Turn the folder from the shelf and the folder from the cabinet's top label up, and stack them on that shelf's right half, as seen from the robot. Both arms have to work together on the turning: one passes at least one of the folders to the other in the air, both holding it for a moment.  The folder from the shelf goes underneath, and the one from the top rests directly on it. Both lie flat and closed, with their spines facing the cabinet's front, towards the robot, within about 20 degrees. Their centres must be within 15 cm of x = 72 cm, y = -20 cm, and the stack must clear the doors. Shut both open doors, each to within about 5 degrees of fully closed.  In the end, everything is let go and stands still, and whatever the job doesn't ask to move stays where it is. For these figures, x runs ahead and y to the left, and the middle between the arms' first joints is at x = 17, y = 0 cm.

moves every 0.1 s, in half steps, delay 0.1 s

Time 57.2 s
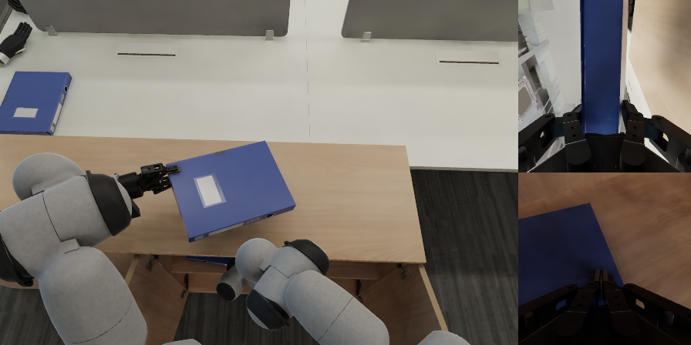C563 R498864350530574561589501454002e516711289 L443733372595500532500600500040e422635298

R520526445
R521524441
R520526437
R519526441
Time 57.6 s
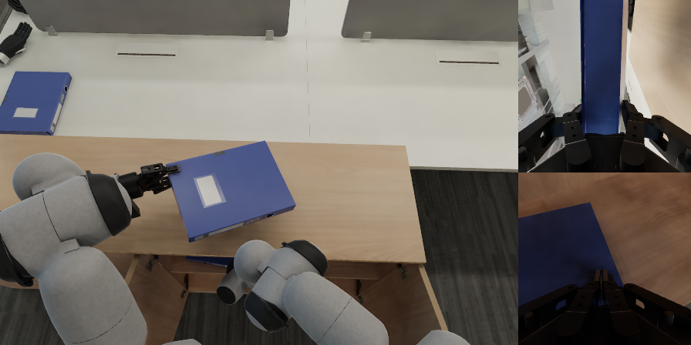C563 R499864348530573561589501454002e515710289 L443733372595500532500600500040e422635298

R520520439494498498499e495496497
R520518437494498498499e495494497
R520520439494500500499
R520516439492502500499
